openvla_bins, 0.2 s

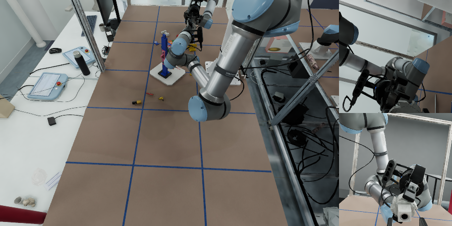R 156 -602 1154, -13 83 -55, -98 -18 -4, 40. L 149 -551 1114, 33 -67 67, 22 74 64, 46. Camera 1006, 0 -57 -82

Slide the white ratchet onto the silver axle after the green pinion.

127 135 123 128 128 128 115 128 128 128 128 128 128 18
